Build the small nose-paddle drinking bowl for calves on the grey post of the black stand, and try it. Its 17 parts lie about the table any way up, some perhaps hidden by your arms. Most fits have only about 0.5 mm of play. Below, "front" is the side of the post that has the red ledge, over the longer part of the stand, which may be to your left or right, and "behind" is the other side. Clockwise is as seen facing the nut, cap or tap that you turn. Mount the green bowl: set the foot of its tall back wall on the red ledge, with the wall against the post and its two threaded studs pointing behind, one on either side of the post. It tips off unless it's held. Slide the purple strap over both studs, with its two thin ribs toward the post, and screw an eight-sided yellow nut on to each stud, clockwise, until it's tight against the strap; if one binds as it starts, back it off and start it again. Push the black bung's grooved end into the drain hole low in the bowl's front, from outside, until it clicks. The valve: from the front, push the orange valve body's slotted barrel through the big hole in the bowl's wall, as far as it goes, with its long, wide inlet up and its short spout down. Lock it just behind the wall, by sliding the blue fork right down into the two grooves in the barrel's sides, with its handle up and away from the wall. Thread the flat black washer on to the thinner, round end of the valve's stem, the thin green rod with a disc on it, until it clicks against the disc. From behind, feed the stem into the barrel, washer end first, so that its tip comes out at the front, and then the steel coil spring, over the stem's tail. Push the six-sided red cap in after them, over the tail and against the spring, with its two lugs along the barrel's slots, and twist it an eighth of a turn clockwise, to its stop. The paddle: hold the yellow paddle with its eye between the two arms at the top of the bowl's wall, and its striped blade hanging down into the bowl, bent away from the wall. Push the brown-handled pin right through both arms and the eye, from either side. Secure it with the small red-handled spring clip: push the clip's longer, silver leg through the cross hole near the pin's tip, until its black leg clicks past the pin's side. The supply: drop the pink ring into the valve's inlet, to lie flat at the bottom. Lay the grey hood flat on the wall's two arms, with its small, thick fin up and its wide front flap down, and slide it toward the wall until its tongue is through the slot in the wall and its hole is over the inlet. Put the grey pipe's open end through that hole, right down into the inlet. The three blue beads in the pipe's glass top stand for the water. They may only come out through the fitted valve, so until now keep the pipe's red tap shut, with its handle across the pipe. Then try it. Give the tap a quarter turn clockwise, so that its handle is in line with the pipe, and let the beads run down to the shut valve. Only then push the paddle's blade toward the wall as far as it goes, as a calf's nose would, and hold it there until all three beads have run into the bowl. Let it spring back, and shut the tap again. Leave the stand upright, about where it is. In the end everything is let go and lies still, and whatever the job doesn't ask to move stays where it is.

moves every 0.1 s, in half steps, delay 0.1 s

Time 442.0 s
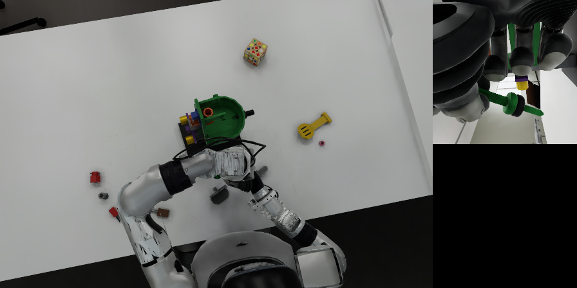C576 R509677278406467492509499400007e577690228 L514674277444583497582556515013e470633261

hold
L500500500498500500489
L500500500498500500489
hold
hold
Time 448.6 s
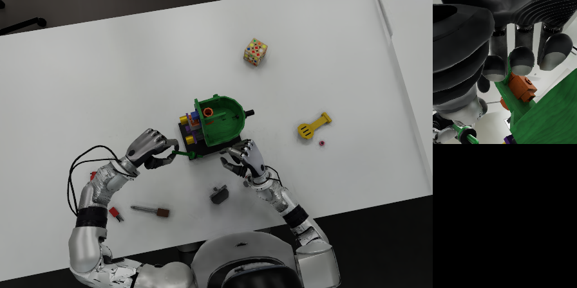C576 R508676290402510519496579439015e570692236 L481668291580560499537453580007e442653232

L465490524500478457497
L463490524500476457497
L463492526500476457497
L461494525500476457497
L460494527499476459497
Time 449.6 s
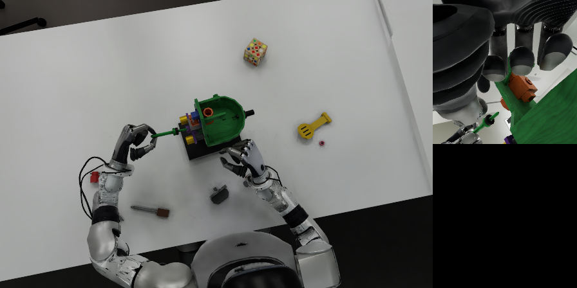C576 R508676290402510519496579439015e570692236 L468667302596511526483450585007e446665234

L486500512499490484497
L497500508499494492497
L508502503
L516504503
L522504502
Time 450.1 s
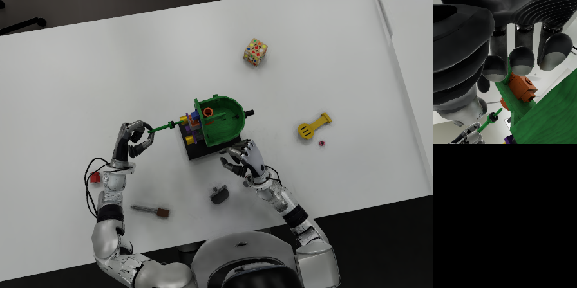C576 R508676290402510519496579439015e570692236 L466667304595503532473452583007e447667235

L520506502
L516504501
L510502500
L509500497
L509500497
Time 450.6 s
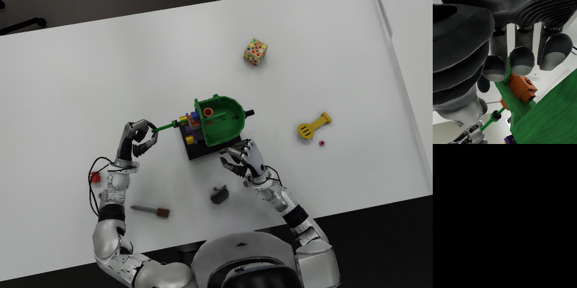C576 R508676290402510519496579439015e570692236 L468667305595503532473452584007e447667235

L507500497
L504502499
L504502499
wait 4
L506500499504502499497
L510500500508504499497
L512500502508502501497
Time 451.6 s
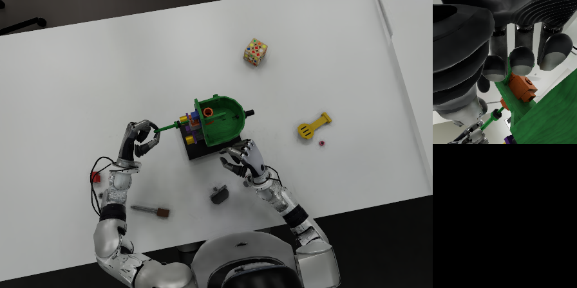C576 R508676290402510519496579439015e570692236 L470668305595502530474452584007e447668235

L509498504
L511498506
L515498507
L515500507
L515502505
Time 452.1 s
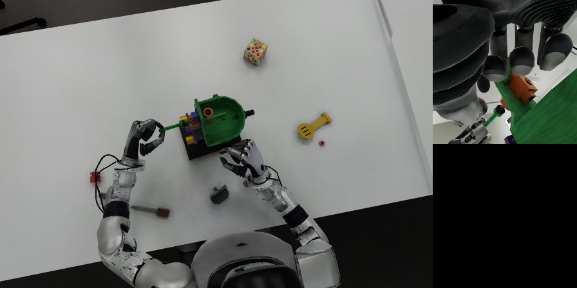C576 R508676290402510519496579439015e570692236 L473668305595502530475449582007e448669237

L515502507
L515500507
L513500506
L513502504
L511502504
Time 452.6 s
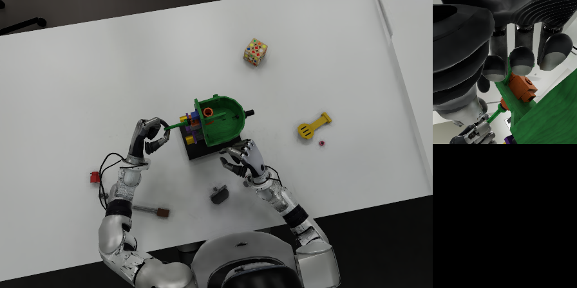C576 R508676290402510519496579439015e570692236 L476668307595502530475449582007e449669237

L509500504
L510500502
L510500502
L509500504
L509500504
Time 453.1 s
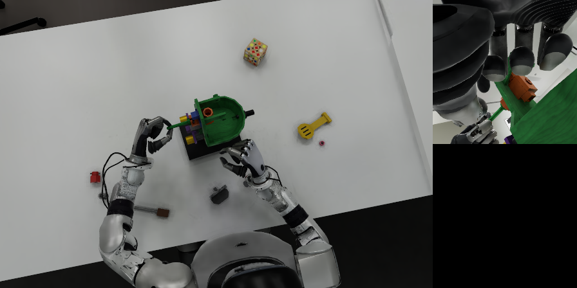C576 R508676290402510519496579439015e570692236 L478668307595502530475449582007e449669237

L506500503
hold
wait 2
L509500504
L517500505
L521500506
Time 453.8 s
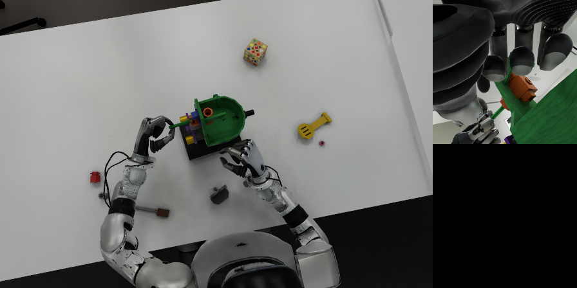C576 R508676290402510519496579439015e570692236 L479668308595502530475449582007e449669238

L523500506
L515500505
L515500505
L513500504
L515500505
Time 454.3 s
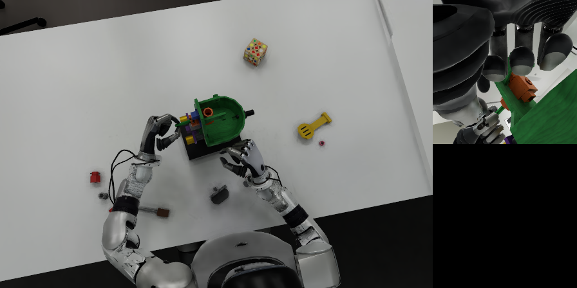C576 R508676290402510519496579439015e570692236 L483668309595502530475449582007e450669239

L515500505
L516500503
L516500503
L510500502
L506500501
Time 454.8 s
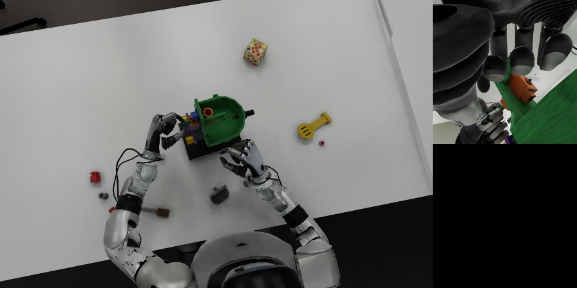C576 R508676290402510519496579439015e570692236 L486668310595502531475449582007e451670240

hold
hold
L502500500500500500517
L502500500500500500517
L502500500500500500509
hold
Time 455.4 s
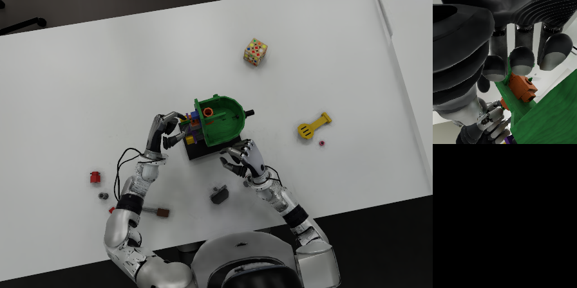C576 R508676290402510519496579439015e570692236 L487668310595502530475449582015e451670240

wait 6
L481500493
L466498488
L468498488
L458478482495494503500
L453460469490492510500
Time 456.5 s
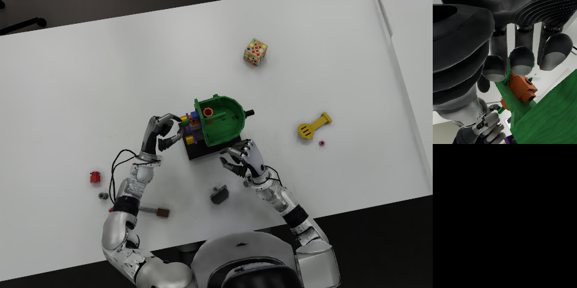C576 R508676290402510519496579439015e570692236 L483668308595503530476449582015e449669238

L466466474490494508500
L492482488
hold
L492498501
L492498501
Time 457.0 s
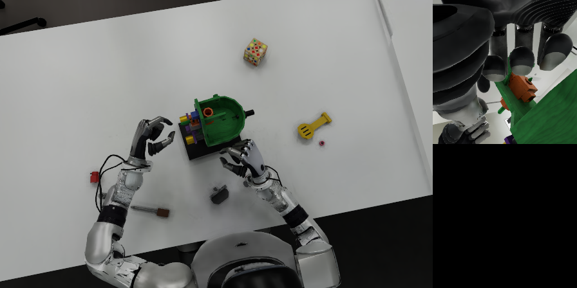C576 R508676290402510519496579439015e570692236 L479663305594509532477451584015e444663233

L490498500
L492500501
L496500501
hold
hold
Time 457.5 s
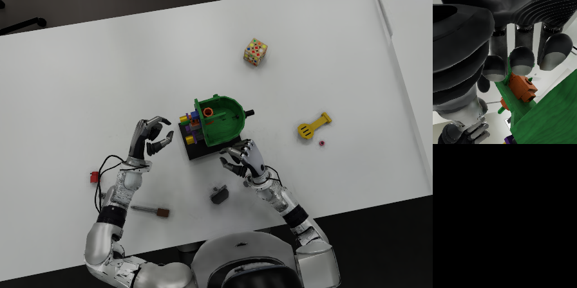C576 R508676290402510519496579439015e570692236 L478663305594509533475451584015e444663232

Le508528489
Le517556483
Le530570481
L498488502506500503500
L496496499
L498512498
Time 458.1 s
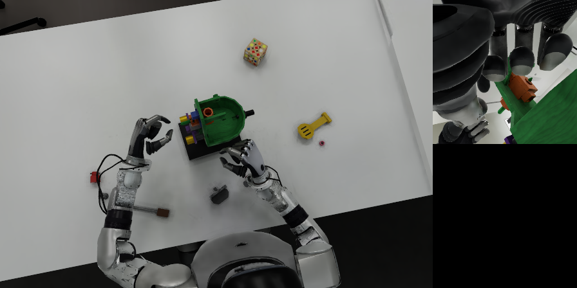C576 R508676290402510519496579439015e570692236 L478661305594508533475449583015e447671230

L500516498
L500514498
L498510498
L498504500
hold
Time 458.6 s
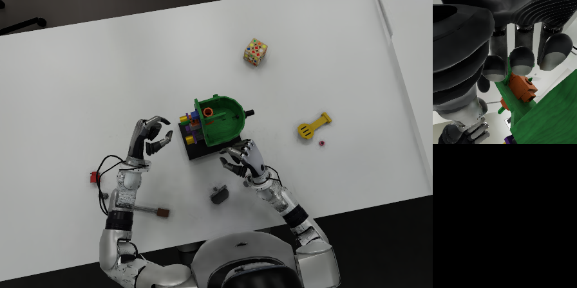C576 R508676290402510519496579439015e570692236 L477663305594508533475451583015e447672229

hold
L487474479492492511500
L471446458484486523500
L465434445479482529505
L467436445479482525505
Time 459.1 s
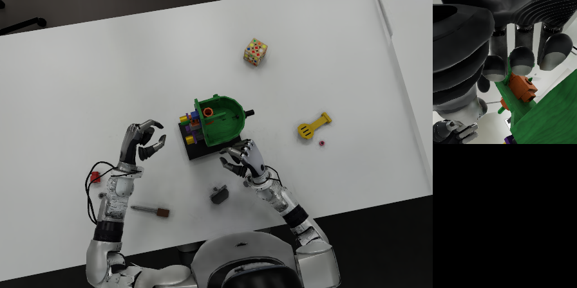C576 R508676290402510519496579439015e570692236 L473659300590522537476454585016e443664223

L463454445480480523505
L457462445482478523500
L457470447484478523505
L462462450490480523500
L451460455497480528500
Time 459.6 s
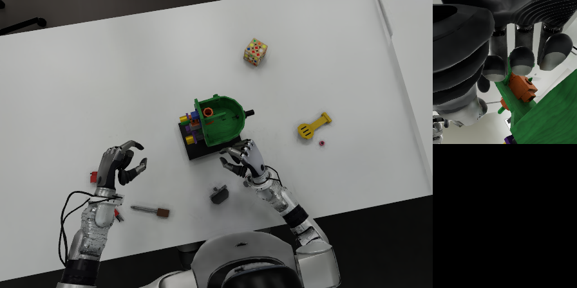C576 R508676290402510519496579439015e570692236 L463657287577548543469470590020e441642206

L445490454488478534500
L459504468488484524500
L459518470486482522500
L453530465484480521500
L455532467485482518500
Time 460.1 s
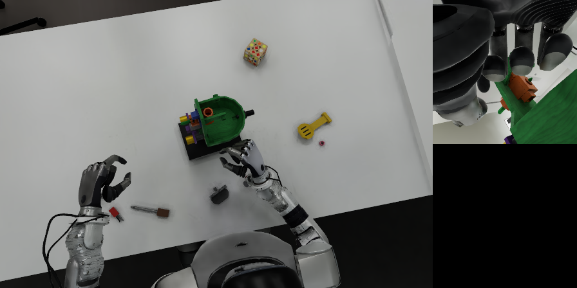C576 R508676290402510519496579439015e570692236 L455656278562563547463472588020e444647195

L457536470485482518506
L453546469480480519506
L453548469481480517500
L452552473481482517500
L450558473481482517500
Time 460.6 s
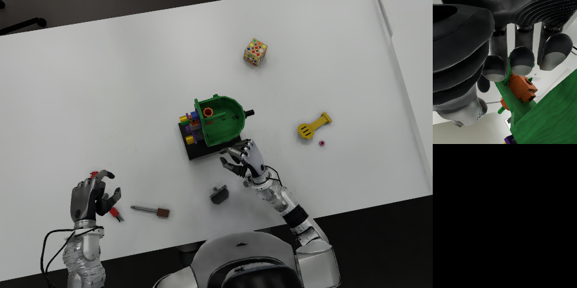C576 R508676290402510519496579439015e570692236 L446665271547576544455478586024e447648189

L448562472479480515500
L446566474479478515500
L445570476477478514500
L445572476477480514500
L445574480476480512500
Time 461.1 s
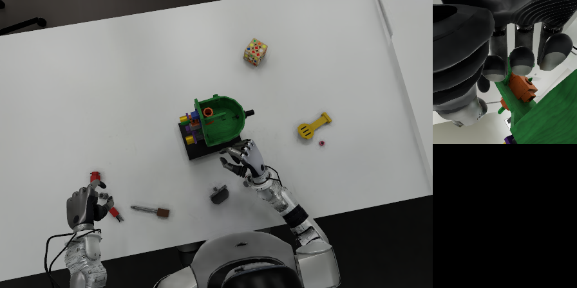C576 R508676290402510519496579439015e570692236 L437677267534586538447485583024e447647189

L442576483476480512500
L446572486476480510500
L458554486482484507500
L463546491483486505500
L466540496485488503500
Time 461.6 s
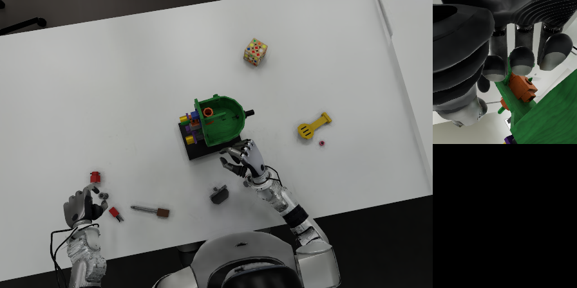C576 R508676290402510519496579439015e570692236 L428690265524593528439492579024e444646194

L468538498485490503500
L471536493487490502500
L473532491487490502500
L477526492490492500500
L479524492490492500500
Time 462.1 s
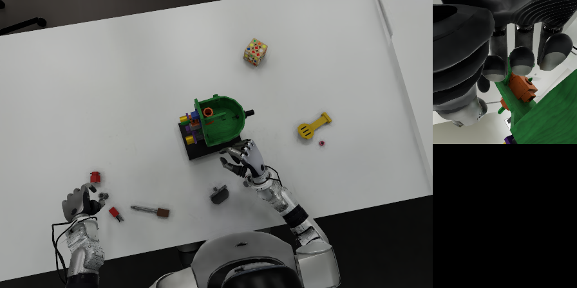C576 R508676290402510519496579439015e570692236 L424696267521595522435497576024e442646200

L479522492491494503500
L481520493491494503500
L479520492491494503500
L483514493493494503500
L488510490493496503500
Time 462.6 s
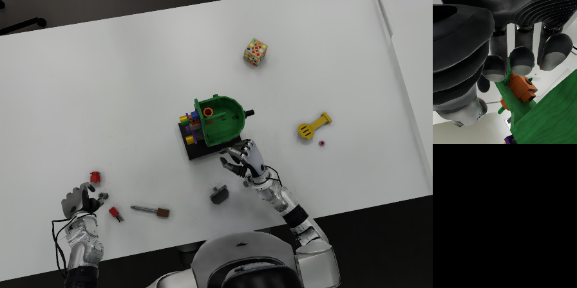C576 R508676290402510519496579439015e570692236 L422700267521596519433500575024e441647203

L490506488496498501500
L491504492
L491500494
L491500496
L492500497
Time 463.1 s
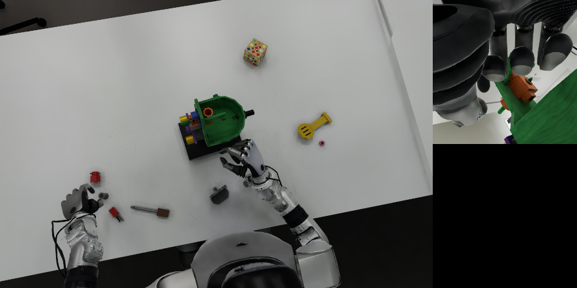C576 R508676290402510519496579439015e570692236 L421701266521596518433501574024e441647203

L494500499
hold
hold
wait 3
L502516502500498502500
L504534503
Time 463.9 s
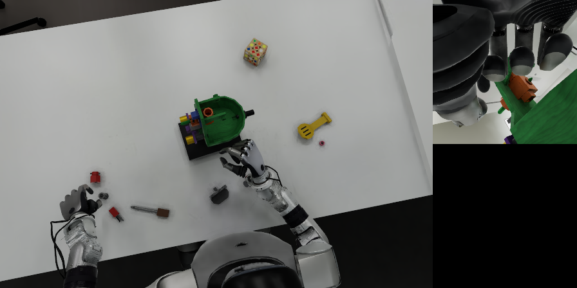C576 R508676290402510519496579439015e570692236 L420701266521596517433501574024e441647203

L504540501
L503540494
L503534496
L502532498
L500522498498500502496
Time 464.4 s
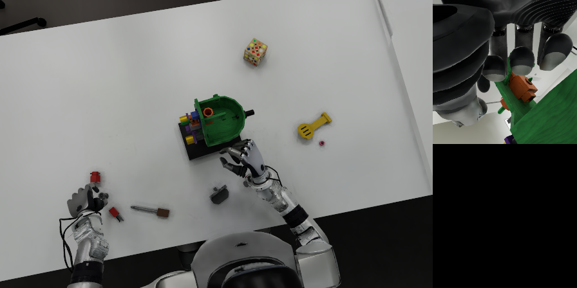C576 R508676290402510519496579439015e570692236 L422707268521596518433501574024e441652205

L500512498
L500504498
hold
hold
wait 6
L500502500500498500483
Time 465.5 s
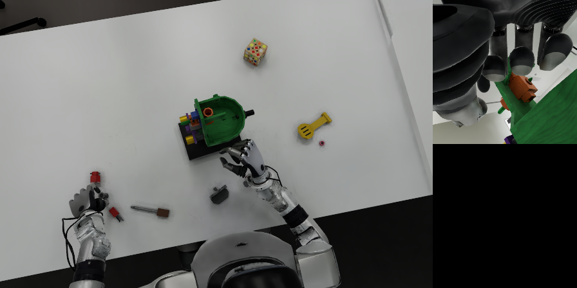C576 R508676290402510519496579439015e570692236 L421710267520597517433501574024e441654205

L500502500500500500483
L500500500500500500493
L502500500500500500493
L500502498500500500493
L502484498
L502468500
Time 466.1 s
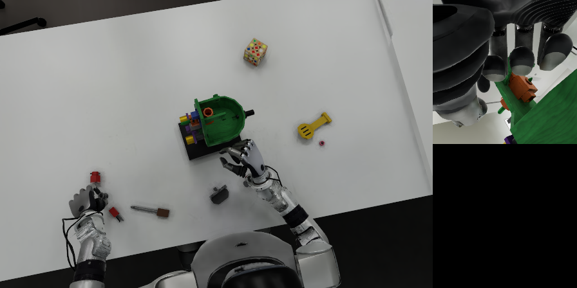C576 R508676290402510519496579439015e570692236 L421710267519597517432500573016e441653205

L502442502
L503424509
L504442509
L505466515507500497490
L501482514507500497490
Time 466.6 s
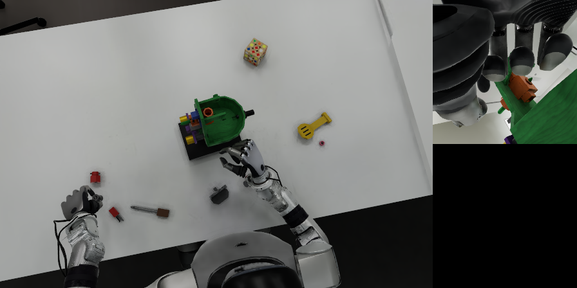C576 R508676290402510519496579439015e570692236 L421700266519597515432502574016e441645204

L501492506
L499494506
L499496504
hold
hold
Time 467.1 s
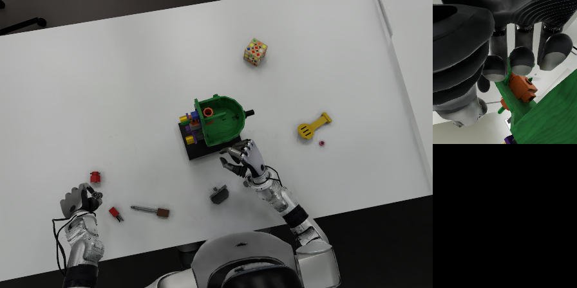C576 R508676290402510519496579439015e570692236 L421699267520597517432501573016e441645204

hold
L516490513506502487490
L534480526515506474490
L546470537523510465490
L550468539525510462490
L550466539525510462490
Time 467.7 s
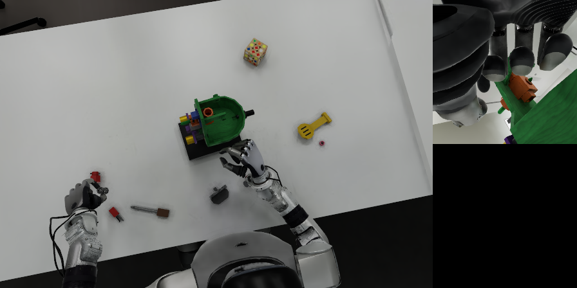C576 R508676290402510519496579439015e570692236 L427696271534591523435505576016e441646204

L550468539523510462490
L550470538523510462490
L552472538523510462490
L553476534521510461490
L552474536521512461490
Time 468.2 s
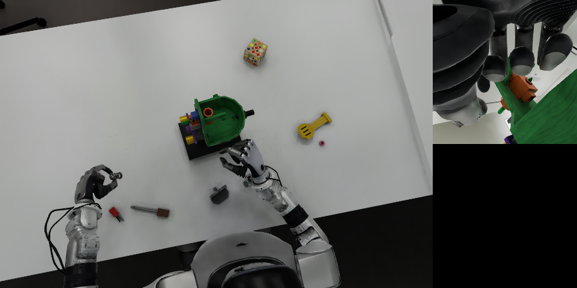C576 R508676290402510519496579439015e570692236 L437688280559572535442507581016e441652204

L551474534521512461490
L553474534521512461490
L553474534521512461490
L552472536521512461490
L553472534521512461490
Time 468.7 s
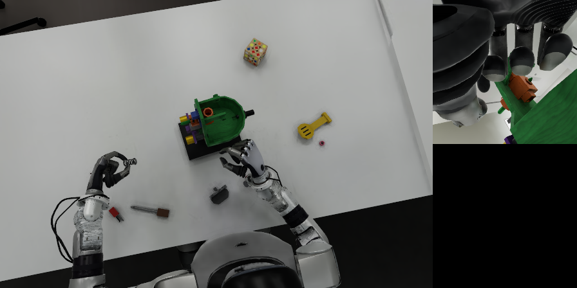C576 R508676290402510519496579439015e570692236 L447682288579546540451509587016e442660208

L555472534521512461490
L555472534521512461490
L554470536521512461490
L552470536523512462490
L555470534523512462490
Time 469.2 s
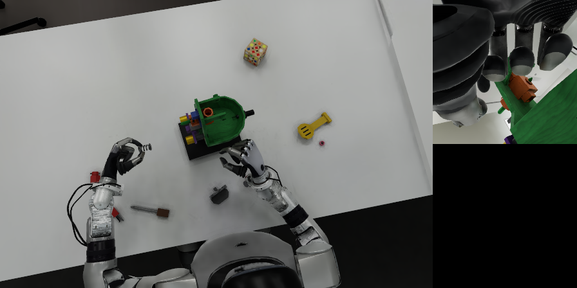C576 R508676290402510519496579439015e570692236 L458676296591515539459508591016e444669215

L555468534523512462490
L553468532523512463490
L539476521516510477490
L534480516513508482490
L534480516513508484490
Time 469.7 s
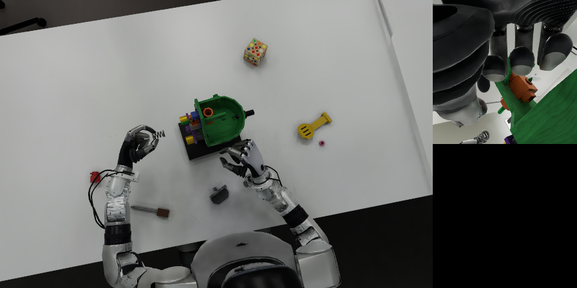C576 R508676290402510519496579439015e570692236 L467672303593487534466504594016e450677223

L538478517513508482490
L532480514511506484490
L527484509508506489490
L525486507507504493490
L526486505507504497490
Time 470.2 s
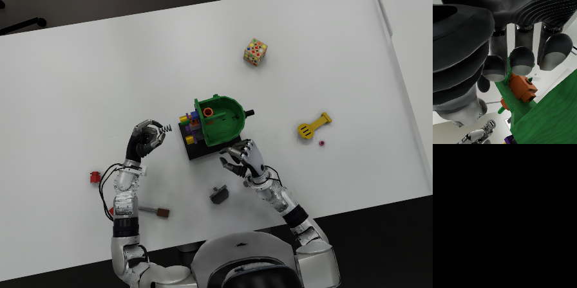C576 R508676290402510519496579439015e570692236 L471670306592477531468502595016e453680226

L530488505505504497490
L531486506504506499490
L532488504504506499490
L526488503504506499490
L522488500504506499490
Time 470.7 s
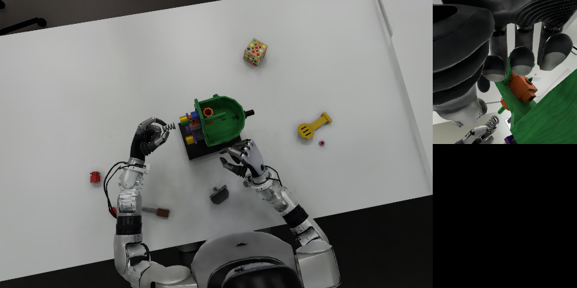C576 R508676290402510519496579439016e570692236 L473670307592475531468502595016e453680228

L518488499504504499490
L516490499504504499490
L516488499506504499490
L516490499504504499490
L513490498504504501490
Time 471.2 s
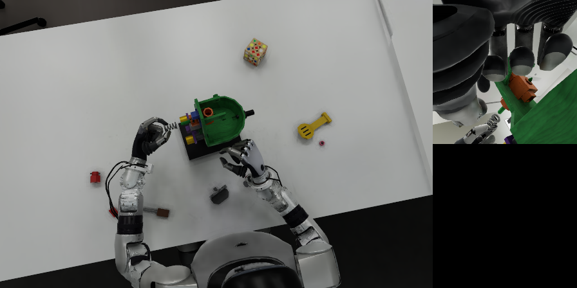C576 R508676290402510519496579439016e570692236 L474670307592475531469502595016e454680228

L508492499
L504496501
hold
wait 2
L502500500500498502490
L506500501499494504490
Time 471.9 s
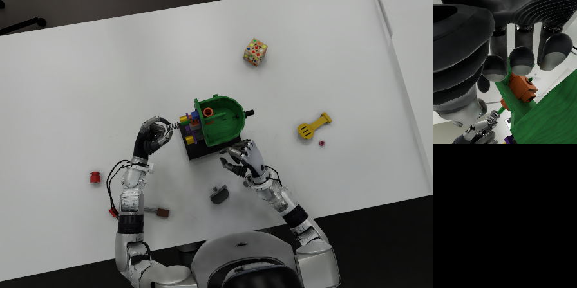C576 R508676290402510519496579439016e570692236 L476668307592475529470500595016e454680228

L506502503499494504490
L504506503497496504490
L502508502
L504506501
L506504501
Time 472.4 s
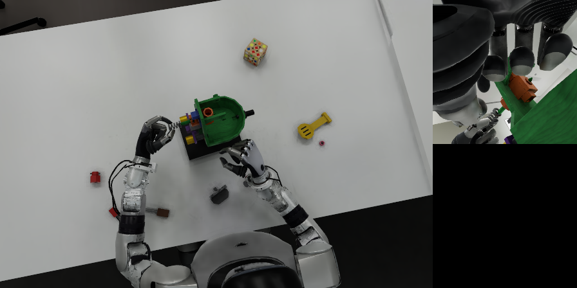C576 R508676290402510519496579439016e570692236 L477668308592477531468500595016e454680228

L506504501
L508504501
L508502501
L508502503
L506502503
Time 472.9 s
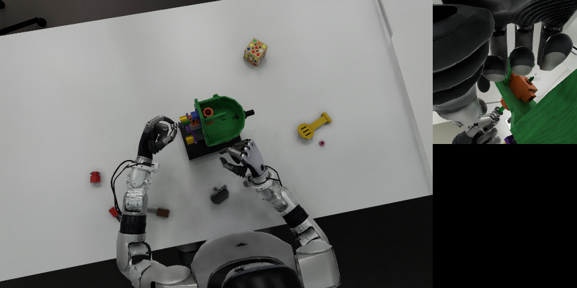C576 R508676290402510519496579439016e570692236 L479669308592477532467500595015e454681228

L504502503
hold
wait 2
L506502503
L511500504
L515500505
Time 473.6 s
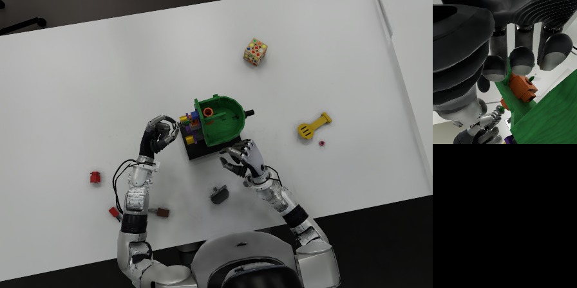C576 R508676290402510519496579439016e570692236 L480669308592477532467500594015e455681229

L518500503
L516500503
L516500503
L514500502
L512500502
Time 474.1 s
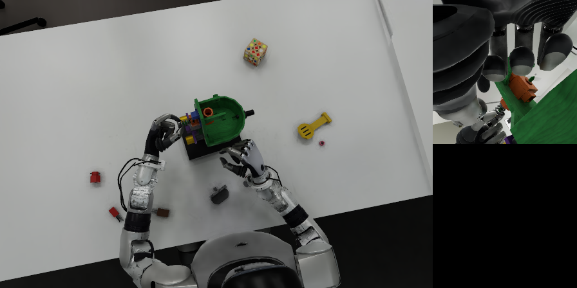C576 R508676290402510519496579439016e570692236 L483668309592477532467500594015e456681230

L512500502
L514500502
L517500505
L519500506
L514500502
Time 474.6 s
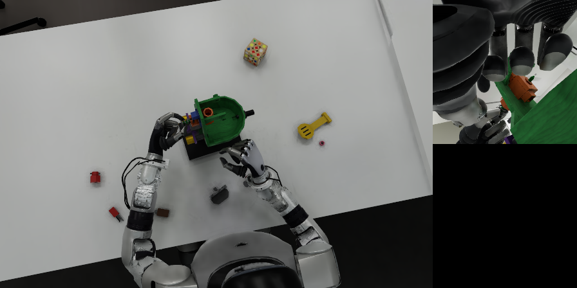C576 R508676290402510519496579439016e570692236 L485669310592477533466501594015e457682231

L512500502
L515500505
L513500504
L508500501
L504498499
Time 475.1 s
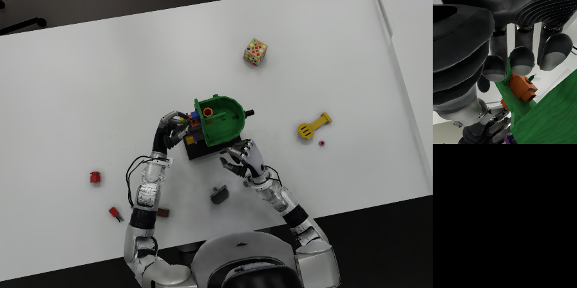C576 R508676290402510519496579439016e570692236 L487669311592477533466501594015e458682232

L504498499
L504498499
L504498499
L504498499
L504498499
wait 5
L502498500500502500515
L502500498500502500515
L502498498500502500510
L507498497
L507498497
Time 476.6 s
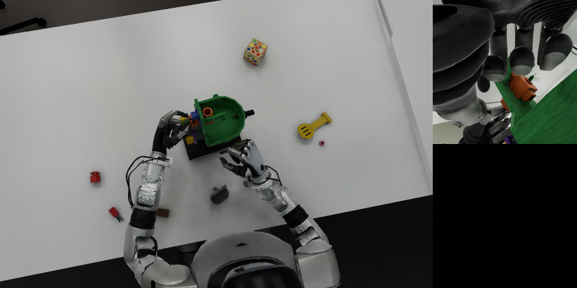C576 R508676290402510519496579439016e570692236 L487669312591478534465501594022e457682232

L505498497
L504498499
L504498499
L504498499
L504498499
L504498499
L504498499
L504498499
L504498499
L504498499
L504498499
L504498499
L504498499
L504498499
L504498499
L493498495
L481498491
